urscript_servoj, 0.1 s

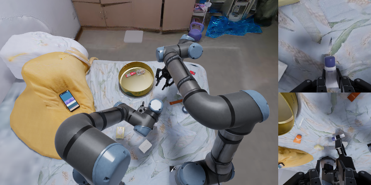R joints -76 -110 -82 -109 124 42, 482 -116 240, -55 43 -72, -62 -79 0, 44. L joints -121 -99 -131 -35 94 -107, 325 -77 46, 12 0 -99, 96 -24 12, 26. Camera -101 -11 1077, 54 2 -84, 4 -100 0
servoj([-1.3294, -1.9171, -1.4368, -1.8949, 2.1595, 0.7344]) # right
rq_move(128) # right
servoj([-2.1041, -1.7303, -2.2799, -0.6037, 1.6339, -1.8652]) # left
rq_move(180) # left

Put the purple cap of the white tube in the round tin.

servoj([-1.3279, -1.9323, -1.4263, -1.9092, 2.1687, 0.7336]) # right
rq_move(127) # right
servoj([-2.0383, -1.6002, -2.3420, -0.4578, 1.5715, -1.2777]) # left
rq_move(254) # left
